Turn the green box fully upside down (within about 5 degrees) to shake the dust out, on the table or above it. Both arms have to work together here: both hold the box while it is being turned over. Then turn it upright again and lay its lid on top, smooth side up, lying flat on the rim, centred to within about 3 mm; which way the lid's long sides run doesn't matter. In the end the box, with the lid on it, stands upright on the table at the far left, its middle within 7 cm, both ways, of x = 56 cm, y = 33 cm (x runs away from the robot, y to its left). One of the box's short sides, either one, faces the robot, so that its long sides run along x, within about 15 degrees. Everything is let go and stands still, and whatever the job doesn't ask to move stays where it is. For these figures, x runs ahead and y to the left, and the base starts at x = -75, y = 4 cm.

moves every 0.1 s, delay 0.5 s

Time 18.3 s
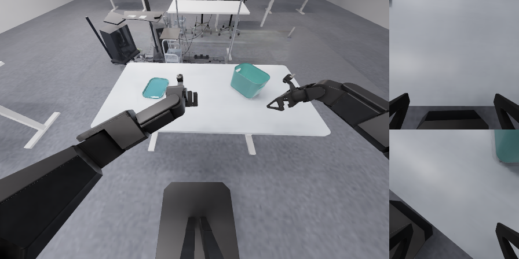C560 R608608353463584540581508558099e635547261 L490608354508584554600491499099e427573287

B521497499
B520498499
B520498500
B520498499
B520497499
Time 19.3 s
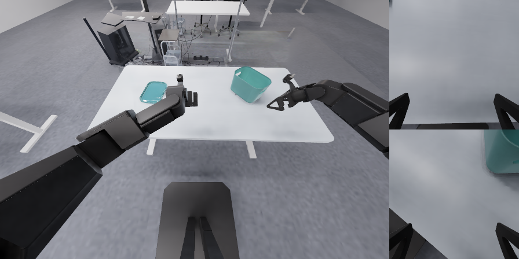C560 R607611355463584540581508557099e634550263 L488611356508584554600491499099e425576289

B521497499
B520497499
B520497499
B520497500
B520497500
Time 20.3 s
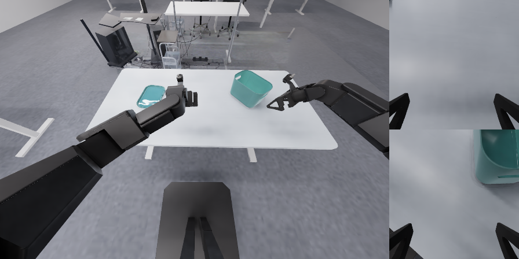C561 R605609353463584540581508557099e632548261 L486609354508584554600491499099e423575287

B520497499
B520497499
B520497499
B520497500
B520497500
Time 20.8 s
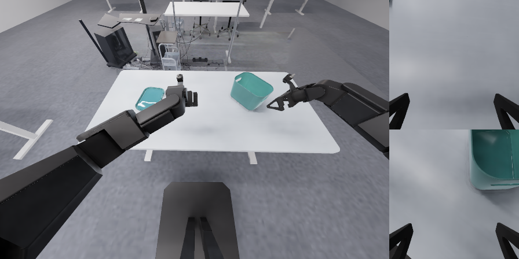C560 R606611354463584540581508558099e634550262 L487611354507584554600491500099e425576287

B521497499
B521497499
B521497499
B521498499
B520498499
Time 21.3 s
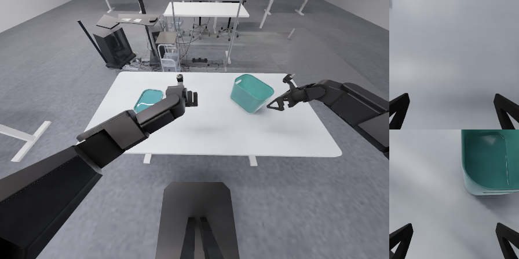C560 R602610356463584540581508558099e629549264 L484610357508584554600491499099e421576290

B520498499
B520497500
B520497500
B520497499
B521497499
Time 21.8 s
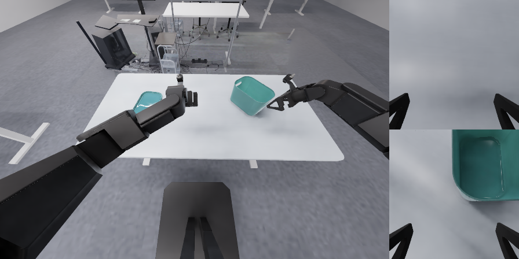C560 R606606354463584541582508557099e633545262 L488606356508584554600491499099e424571290

B521497499
B521497499
B521497499
B520497499
B520497499
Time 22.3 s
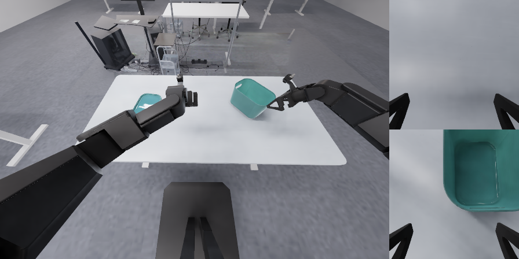C559 R606609357463584540581508559099e634548265 L487609356507584555600491501099e425574288

B520497499
B520498499
B520498499
B520498499
B520497500
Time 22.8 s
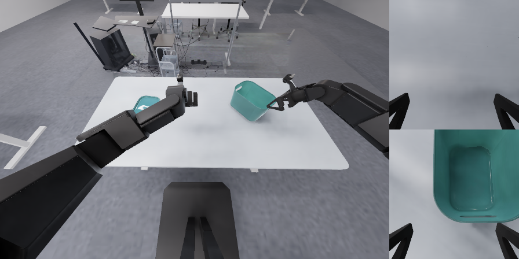C560 R604611355463584540581508558099e632550263 L485611354507584555600491500099e423576287

B521497500
B521497499
B521497499
B521497499
B520497499
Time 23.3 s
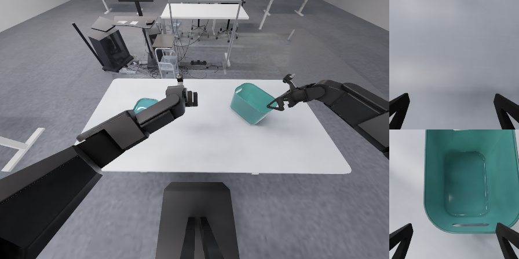C560 R606610356463584540581508558099e633548264 L487610357508584554600491500099e424575289

B520497499
B520497499
B520497499
B520498499
B521498500
